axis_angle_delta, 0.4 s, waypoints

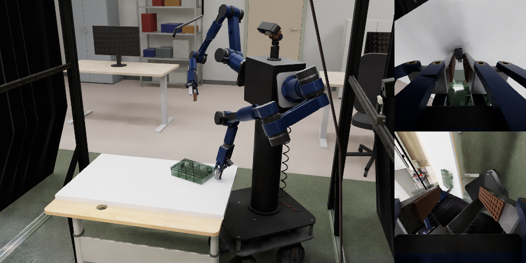R 232 -449 285, 24 70 -67, -54 -48 -70, 66. L 300 122 26, 15 -20 -97, 81 59 0, 14. Camera 980 1676 882, -32 -88 -34, -94 34 0

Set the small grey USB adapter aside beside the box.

right position: 0.0 0.0 0.0; rotation: -0.84 0.14 -0.53 0.1; gripper: 6.6
left position: 0.0 0.0 -0.3; rotation: -0.01 0.12 -0.99 0.4; gripper: 0.0
